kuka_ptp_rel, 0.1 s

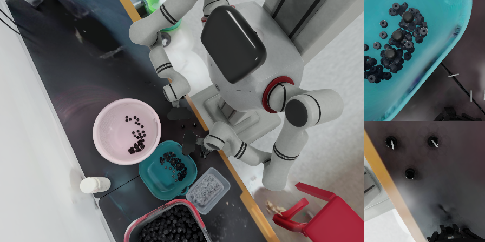R joints 61 111 -150 -84 -120 -93 200, 185 -128 23, -11 -25 -96, 92 -40 0, 15. L joints -17 -108 132 108 152 93 -197, 196 154 7, 4 -3 -100, -65 -76 -1, 0. Camera 346 219 1046, -13 -22 -97, -86 50 0

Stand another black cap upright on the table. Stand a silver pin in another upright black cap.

R: PTP_REL {A1 -0.29, A2 -1.06, A3 0.87, A4 -0.90, A5 0.68, A6 0.30, A7 -0.95}
R: GRIP(9.0)
L: PTP_REL {A1 -0.26, A2 0.09, A3 -0.30, A4 0.75, A5 -0.24, A6 0.88, A7 -0.32}
L: GRIP(0.0)
